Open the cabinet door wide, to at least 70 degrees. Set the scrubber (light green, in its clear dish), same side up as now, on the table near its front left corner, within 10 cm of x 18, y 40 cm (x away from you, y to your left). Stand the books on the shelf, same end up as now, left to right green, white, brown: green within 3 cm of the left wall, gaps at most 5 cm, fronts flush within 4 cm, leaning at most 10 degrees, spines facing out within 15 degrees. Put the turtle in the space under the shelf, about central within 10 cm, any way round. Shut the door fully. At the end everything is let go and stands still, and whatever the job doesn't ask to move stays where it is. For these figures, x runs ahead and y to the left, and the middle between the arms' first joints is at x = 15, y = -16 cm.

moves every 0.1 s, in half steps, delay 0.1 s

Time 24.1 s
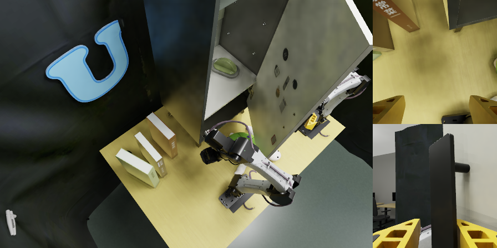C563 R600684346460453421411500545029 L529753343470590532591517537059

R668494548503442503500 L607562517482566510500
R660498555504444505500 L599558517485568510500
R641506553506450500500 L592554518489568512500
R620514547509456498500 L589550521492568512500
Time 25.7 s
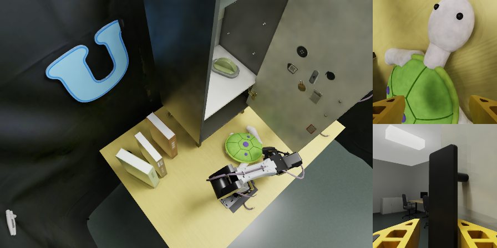C563 R634683363494453412400497509029 L598792351506581559508558419059

R506506498 L510534523533520535500
R503504497 L504530523530516532500
L497524518523512527500
L493516514518508521500
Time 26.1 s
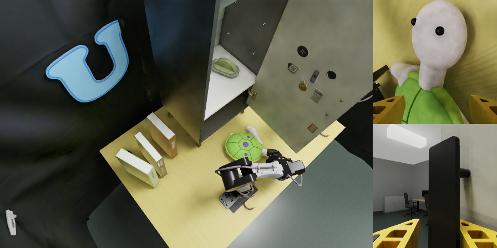C563 R636683363495454411400497507029 L600799353500574567490567426059

L494504511515504514500
L495498507511504509500
L497496505508502506500
L497498505507502505500
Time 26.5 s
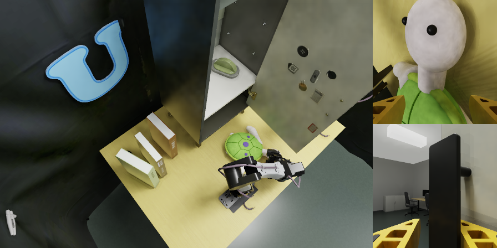C563 R635683363495454411400497507029 L600800354498572570486569429059

L498498504507502505500
L497498503507502505500
L497498503505502503500
L497498503
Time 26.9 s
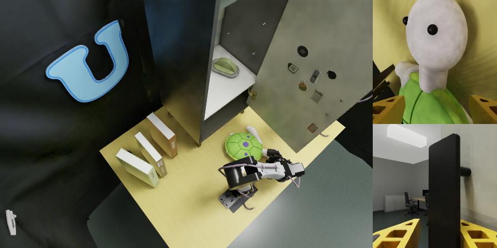C563 R635683363495455411400497507029 L599800354497570571484570430059

hold
hold
hold
hold
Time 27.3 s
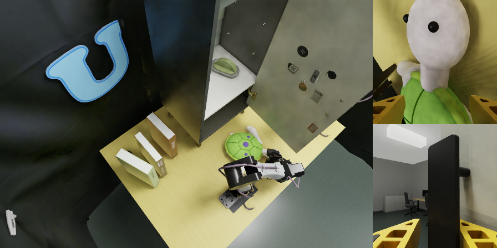C563 R635683363494454411400497508029 L599800355497570572484571431059

L501508507503500497500
L500516516506500498500
L495522522508500501500
L492524528508498503500
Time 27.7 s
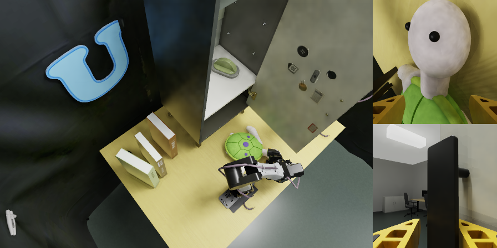C563 R635683363494454411400497508029 L601802356501567574486573433059

L486524530510498505500
L485522529511498506500
L484520524512498505495
L485518523512498505495
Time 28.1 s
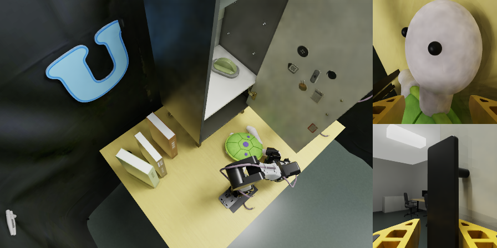C563 R635683363494454411400497508029 L601805360503562578488578438056

L485514523512496505494
L485512523514496507500
L486510520512496505495
L484508519512496505500
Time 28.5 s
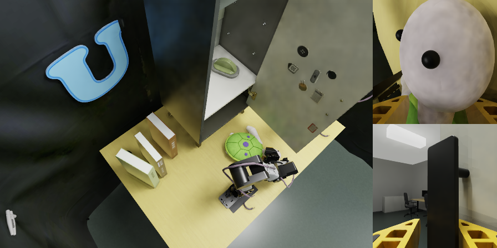C563 R635683363494454411400497508029 L601807363504557582489582444050

L486504515510496505500
L486502512505496506500
L488502510502496506500
L491502508
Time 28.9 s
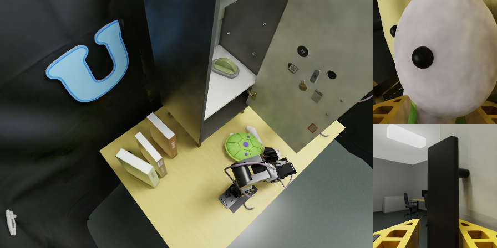C563 R635683363494454411400497508029 L601807364503553585488585448048

L491504505
L491504505
L491504505
L493502504
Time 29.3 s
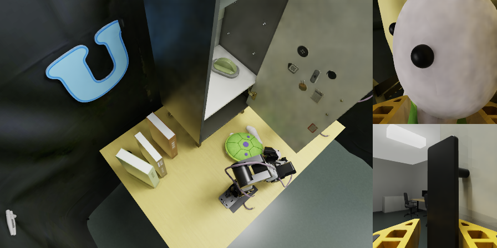C563 R635683363494454411400497508029 L600808365502552585488585448048

L497502503
hold
hold
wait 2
L500500500500500500460
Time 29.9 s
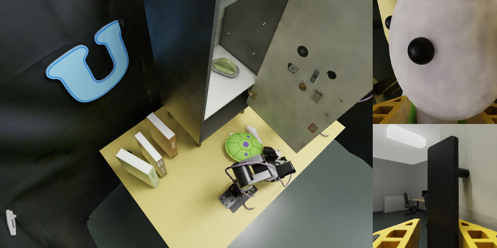C563 R635683363494454411400497508029 L599808365501552585488585448048

L500500500500500500460
L502500499499500498469
L502500499500500497469
L502500499500500497469
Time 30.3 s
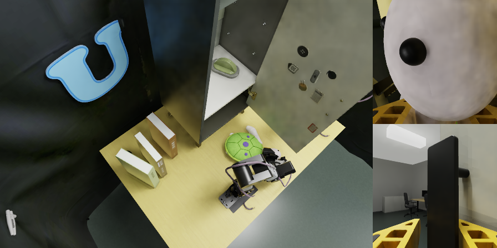C563 R635683363494454411400497508029 L599808365501552585487585448032

L480480496498500507490
L461462494493498516490
L465426499497498508490
L491396508
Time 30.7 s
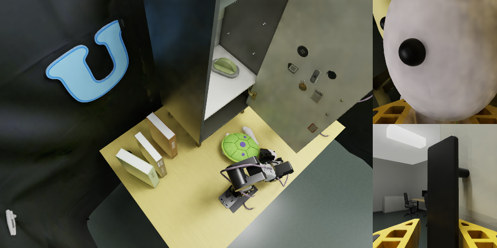C563 R635683363494454411400497508029 L590806363492557582479579443032

L516366513508500485490
L522356513508500485490
L523354515510502484490
L523354515510502481490
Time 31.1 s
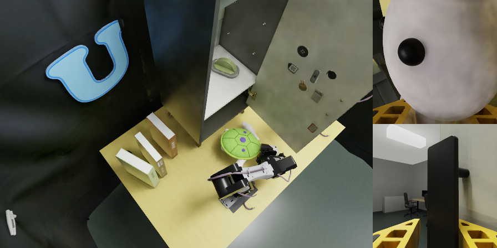C563 R635683363494454411400497508029 L591786364494556583483581444032

L520380511510502484490
L518406508507502486490
L512442505506502492490
L510460505505502493490
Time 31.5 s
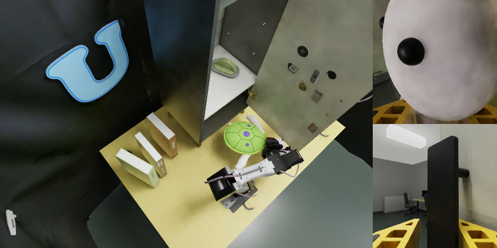C563 R635683363494454411400497508029 L593773365499553585489584447032

L505470503
L505470503
L505472503
L505472503
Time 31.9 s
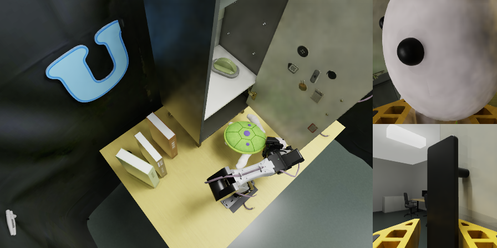C563 R635683363494454411400497508029 L593772365499553585488584447032

L505478503
L503486503
L500494500
hold
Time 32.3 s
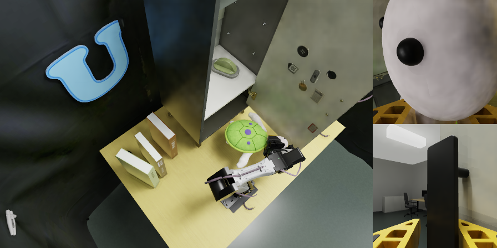C563 R635683363494454411400497508029 L594770366500552585489585448032

hold
hold
hold
L492494531500502500490
L483492560502506499490
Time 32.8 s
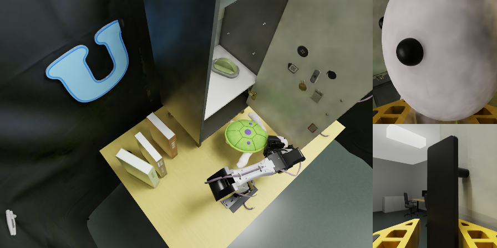C563 R635683363494454411400497508029 L594769367500552585491585448032

L451494581503502503490
L430512584500502516490
L421530583497500524490
L424534584498502525490
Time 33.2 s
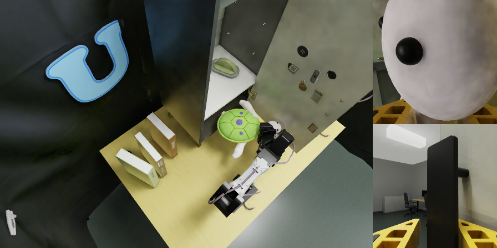C563 R635683363494454411400497508029 L581761384492543590503591458032

L429540583498502525490
L429546583497500524490
L433550579495502522490
L433552576494502521490
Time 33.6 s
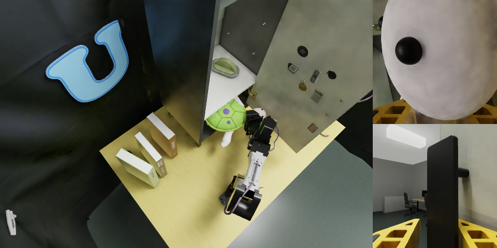C563 R635683363494454411400497508029 L565760400479535591499593464032

L441558569492504518490
L447554564493506514490
L456554559492510509490
L462548557492512507490
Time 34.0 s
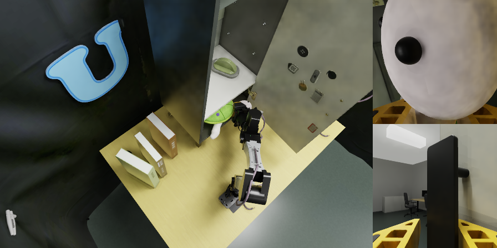C563 R635683363494454411400497508029 L552766412471534589494593463032

L466538553494512505490
L472526553497510503490
L479514547500510500490
L486512539500510500490
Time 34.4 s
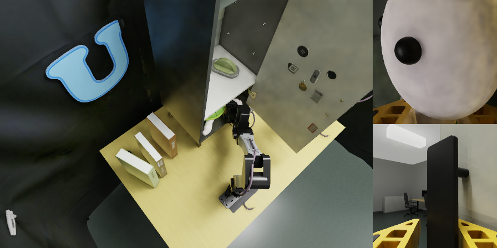C563 R635683363494454411400497508029 L545773420470537588492591459032

L495508525502510499490
L500506518502508499490
L506504513502508499490
L506502510502508499490
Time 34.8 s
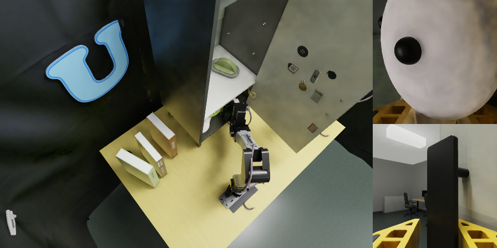C563 R635683363494454411400497508029 L543774422470537588491591459032

L507502508500508497490
L508502506500508497490
L508502506502508496490
L508502506500508497490
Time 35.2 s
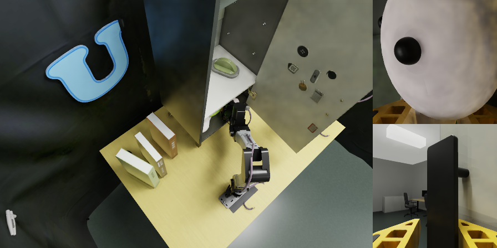C563 R635683363494454411400497508029 L543774422470537588491591459032

L508502506502506499490
L507500505
L504502502
hold
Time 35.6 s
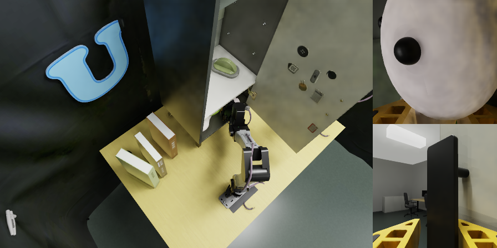C563 R635683363494454411400497508029 L543774423473537589491591459032

hold
hold
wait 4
L499502496499498498509
L500498494
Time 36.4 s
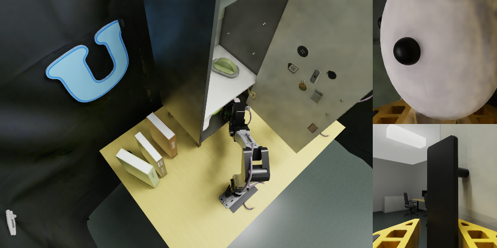C563 R635683363494454411400497508029 L544774423474536589490591460032

L501498492497498500514
L501498492497498500511
L505496475497498500505
L508502457
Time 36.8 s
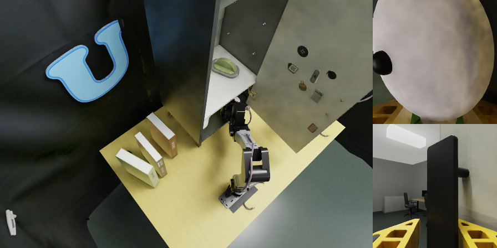C563 R635683363494454411400497508029 L544773423474537589490591459043

L512504431494496500500
L515508416492496499500
L525506400492494499500
L527502390495494497500
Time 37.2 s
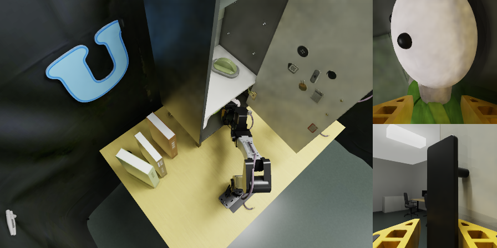C563 R635683363494454411400497508029 L546772411473540588490589456043

L531490392499492493500
L530480400504488489500
L538458425509486477500
L540444442513484465500
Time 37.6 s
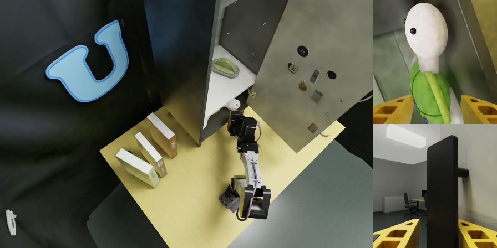C563 R635683363494454411400497508029 L552768396473540588491590456043

L537410466521478451500
L535370483530474440500
L523364496531468429540
L512376505529464423540
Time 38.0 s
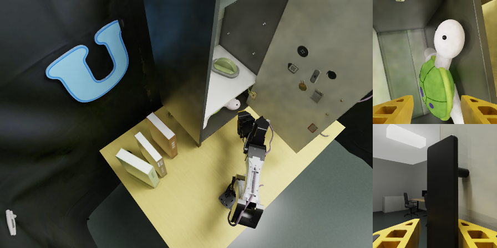C563 R635683363494454411400497508029 L560750390477538590517592466064

L500400518523460419530
L497418527519460418512
L490428532519460418506
L485430534519458418500
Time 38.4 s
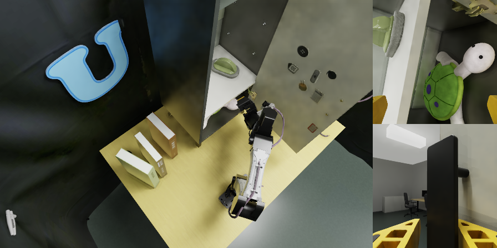C563 R635683363494454411400497508029 L561735395475538589555581480093

L477434535519456418500
L477436538522458418500
L477442544523456419500
L474444546523456419500
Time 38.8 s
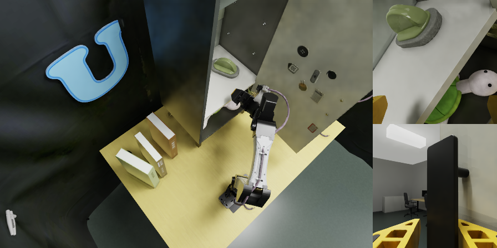C563 R635683363494454411400497508029 L557725403470542585582557501093

L471442552526454423500
L469446556527454424500
L471452562525458431500
L474454565526462438500
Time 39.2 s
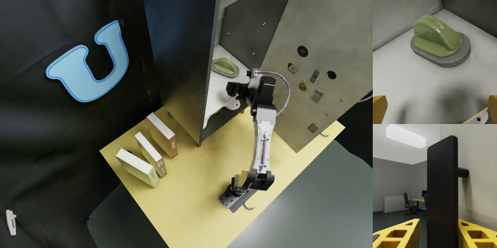C563 R635683363494454411400497508029 L552715414465543583593524527093

L482464553522470452500
L487476537517478464500
L492488515509486477500
L494494502505492485500
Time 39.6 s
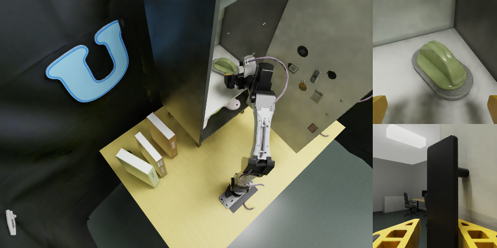C563 R635683363494454411400497508029 L550710422463542583592505539093

L495500497502494490500
L497502497500496494500
L497502497
L497502497
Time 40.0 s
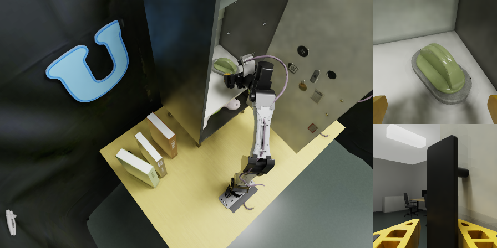C563 R635683363494454411400497508029 L550710422463542583591501541093

L497502497
hold
hold
hold
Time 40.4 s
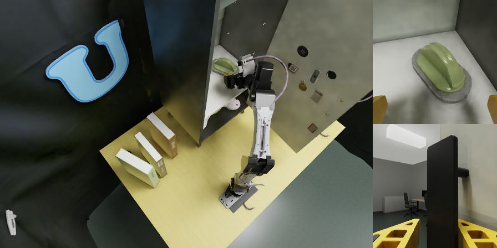C563 R635683363494454411400497508029 L550710422463543582591499542093

hold
L491508526501492502500
L482514553503484500500
L477528578501480502500
L475536585501480502500
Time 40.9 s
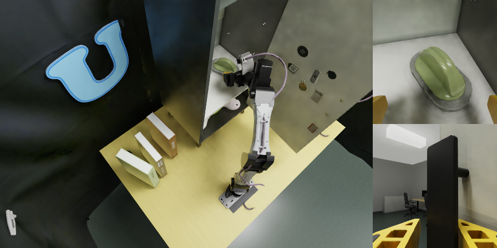C563 R635683363494454411400497508029 L549712429459543581589499546093

L472534574501484502500
L465530564501488502500
L462522548503492503500
L466522540503494503500
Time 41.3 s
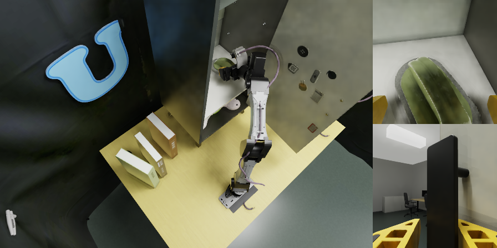C563 R635683363494454411400497508029 L544720441453543577586500552093

L478516527
L487516519
L496510511
L501506507
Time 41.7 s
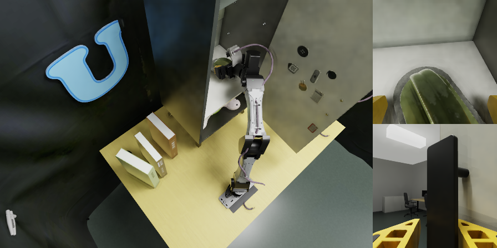C563 R635683363494454411400497508029 L540721444451542576584499554093

L502506506
L502506506
L502508506
L502508506
L504510505
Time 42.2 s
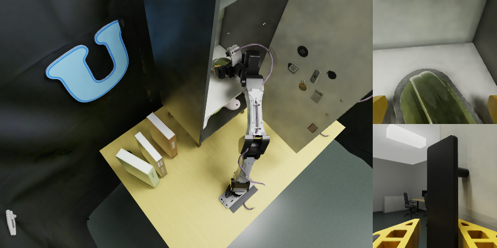C563 R635683363494454411400497508029 L540721445452541577584499554093

L503512503
L501512502
L501512502
L501510502
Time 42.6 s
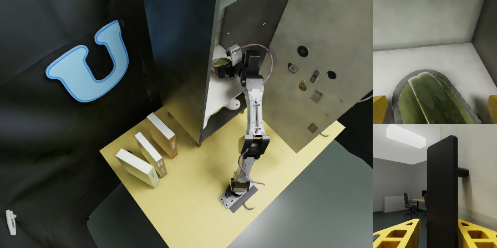C563 R635683363494454411400497508029 L540722445452542577585500553093

L500504500
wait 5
L500502500499500498495
L500502500499500498495
L500500500499500498490
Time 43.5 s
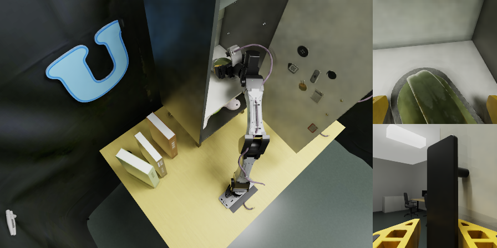C563 R635683363494454411400497508029 L540722445452542577585500553090

L500496500500500500490
L499490498502500499490
L499488498503500500490
L499486498504498499490
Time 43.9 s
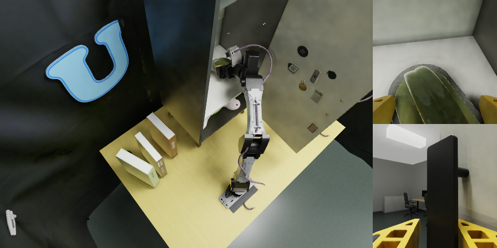C563 R635683363494454411400497508029 L540724445452544576585501552074

L500486500504498499490
L500486500504498499490
L499494498503500500490
L499500498500500500490
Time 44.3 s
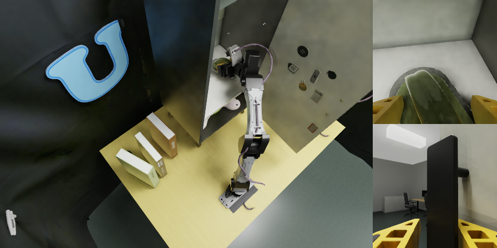C563 R635683363494454411400497508029 L540722445452543577585500553060

L499502498500500500490
L499502498500500500490
L499502498500500500490
L499502498500500500490
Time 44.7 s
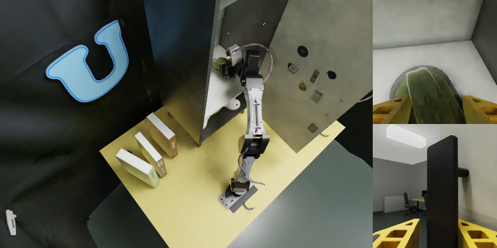C563 R635683363494454411400497508029 L540722445452543577585500553043

L500504497498500501490
L500504497498500501490
L500504497498500501490
L500502497500500500490
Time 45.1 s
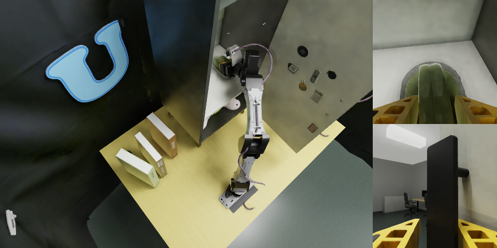C563 R635683363494454411400497508029 L540722446452543577585500553031

L500500497500500500490
L502500496498500501490
L500500497498500501495
L500500497500500500495
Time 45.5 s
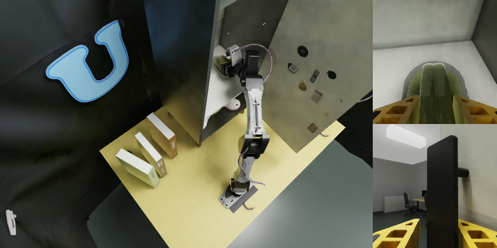C563 R635683363494454411400497508029 L540722446452542577585500553029

L508490488494506500495
L516478481490510498505
L516458452492522497500
L516444433498532494500
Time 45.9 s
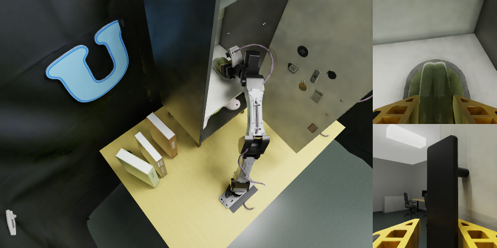C563 R635683363494454411400497508029 L541722441455548575586503550028

L507438386500540494500
L503434347503546495500
L505444324506546495500
L512456326508548493500
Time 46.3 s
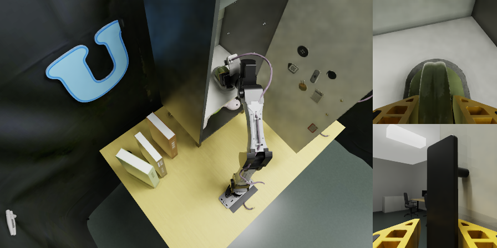C563 R635683363494454411400497508029 L539716421467552579592501538028

L520478333509544495500
L523490340509540495500
L522500341510526497500
L518502342514512498500
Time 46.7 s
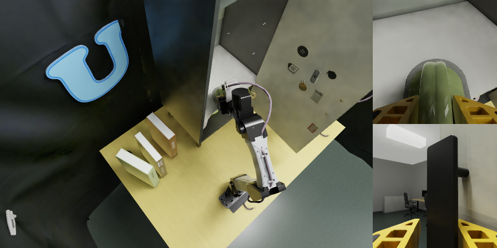C563 R635683363494454411400497508029 L536713384478550584596495528028

L507514349514486504500
L498524354512466508500
L483542370508448512500
L466562390499438511500
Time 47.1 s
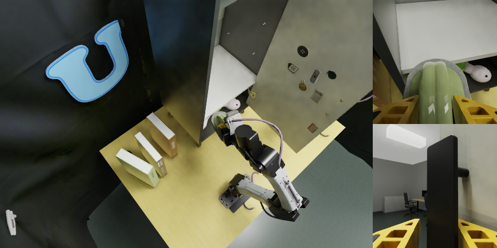C563 R635683363494454411400497508029 L534717358461544581589495546028

L448582412492440509500
L431588422488438510500
L419598430485444507500
L416604430483450504500
